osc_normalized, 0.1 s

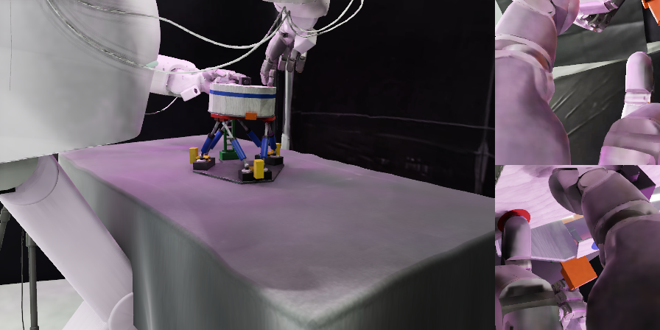R 480 -34 230, -32 18 -93, -85 -49 20, 24, tips -49 -80 195, -46 -111 194, -27 -78 95, -8 -80 90, 11 -87 79. L 499 151 231, -34 -94 -4, 87 -30 -38, 42, tips -54 69 195, -53 122 195, -30 81 94, -8 84 90, 10 90 79. Camera -225 -891 267, 58 78 -22, 80 -60 0

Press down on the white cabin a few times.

[0.002, 0.002, 0.016, 0.000, 0.000, 0.000, 0.43, 0.000, 0.000, 0.000, 0.000, 0.000, 0.000, 0.000, 0.000, 0.000, 0.000, 0.000, 0.000, 0.000, 0.000, 0.000, 0.000, 0.000, 0.000, 0.000, 0.000, 0.000, 0.04, 0.000, 0.000, 0.000, 0.000, 0.000, 0.000, 0.000, 0.000, 0.000, 0.000, 0.000, 0.000, 0.000, 0.000, 0.000]
